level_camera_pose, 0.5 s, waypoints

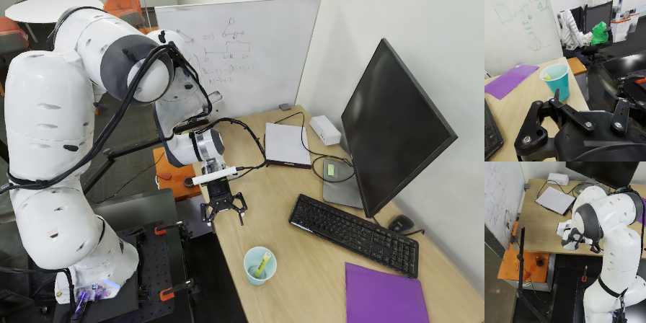R -12 696 332, 28 32 -90, -95 22 -22, 88. Camera 821, 3 74 67, 100 -4 0
R497674333528532410405522478088

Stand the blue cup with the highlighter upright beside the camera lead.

R506686333551517416415500448088
